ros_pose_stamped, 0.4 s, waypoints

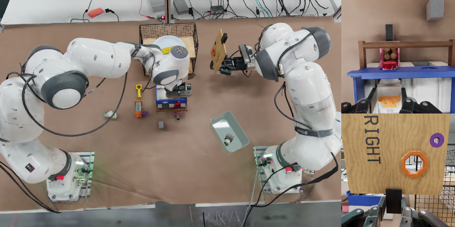R 500 -237 137, -3 100 0, 100 3 0, 26. L 358 -32 82, 0 0 -100, 0 100 0, 37. Camera -185 17 1055, 40 -1 -91, -4 -100 -1
right_pose: {position: {x: 0.4996, y: -0.2371, z: 0.1372}, orientation: {x: -0.492, y: -0.506, z: -0.494, w: 0.508}}
right_gripper: {position: 0.0265}
left_pose: {position: {x: 0.3577, y: -0.0316, z: 0.0819}, orientation: {x: 0.000, y: -1.000, z: 0.001, w: 0.001}}
left_gripper: {position: 0.0370}

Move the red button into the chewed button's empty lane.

right_pose: {position: {x: 0.5004, y: -0.2365, z: 0.1373}, orientation: {x: -0.489, y: -0.506, z: -0.497, w: 0.508}}
right_gripper: {position: 0.0000}
left_pose: {position: {x: 0.3597, y: -0.0317, z: 0.0839}, orientation: {x: 0.005, y: -1.000, z: -0.001, w: -0.002}}
left_gripper: {position: 0.0504}
